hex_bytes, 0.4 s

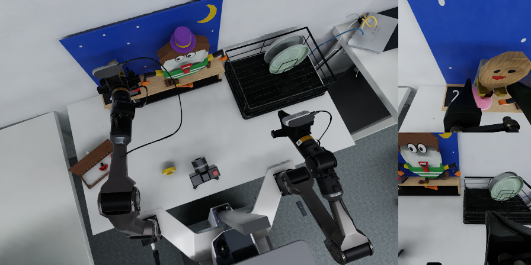R 284 812 300, -28 47 84, 94 -1 33, 0. L -289 781 442, -29 50 82, 94 0 33, 66. Camera 1080, 0 96 28, 100 0 0

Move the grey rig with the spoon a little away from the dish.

800800800800800800FFF7FD7FE8097F47FD7FDE95
